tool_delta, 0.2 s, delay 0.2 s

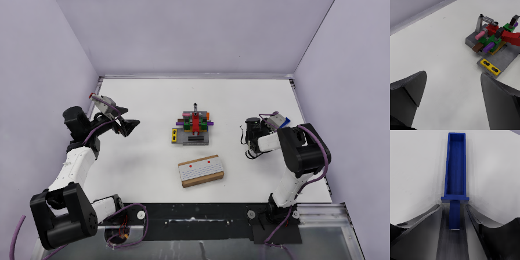R 374 833 485, 75 35 55, 59 -1 -80, 31. L -251 646 450, 70 14 70, 71 0 -70, 80. Camera 853, 1 86 51, 100 -1 0

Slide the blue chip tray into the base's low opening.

R500500500500500500469 L500500500500500500501
